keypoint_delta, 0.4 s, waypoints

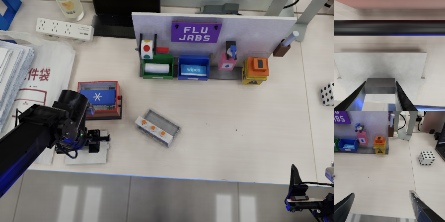R 311 550 55, -3 50 87, 100 -1 3, 83. L -224 733 138, 0 100 0, 100 0 4, 40. Camera 759, 1 95 31, 100 -1 0

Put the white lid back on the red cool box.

R500500500496500500504500500 L506433528488500499511501501
